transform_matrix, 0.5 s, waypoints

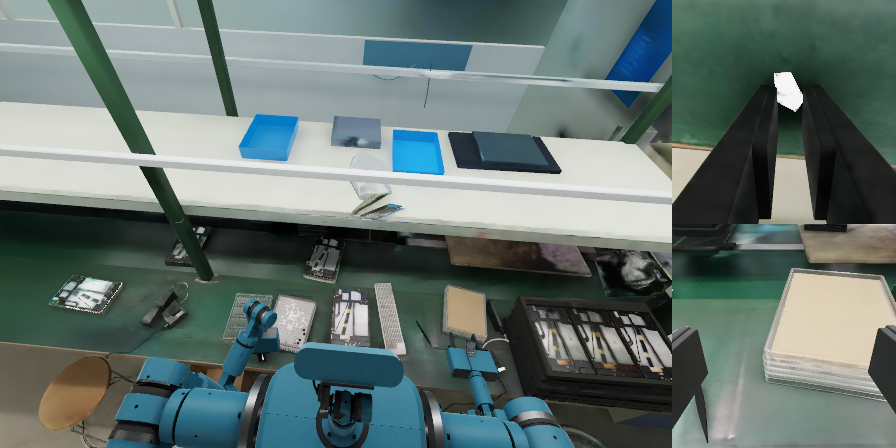R 387 -429 140, 94 -2 -34, -2 -100 2, 72. L 292 308 15, -21 -2 -98, 13 -99 0, 10. Camera -111 16 1252, 67 4 -74, 8 -100 2
right matrix: 0.336 -0.016 0.942 0.387 0.013 -1.000 -0.022 -0.429 0.942 0.020 -0.336 0.140; gripper: 0.072
left matrix: 0.970 0.127 -0.208 0.292 0.125 -0.992 -0.025 0.308 -0.209 -0.002 -0.978 0.015; gripper: 0.010

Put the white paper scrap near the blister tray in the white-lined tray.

right matrix: 0.336 -0.015 0.942 0.387 0.014 -1.000 -0.021 -0.429 0.942 0.020 -0.336 0.140
left matrix: 0.970 0.128 -0.207 0.292 0.126 -0.992 -0.025 0.308 -0.209 -0.001 -0.978 0.022; gripper: 0.002
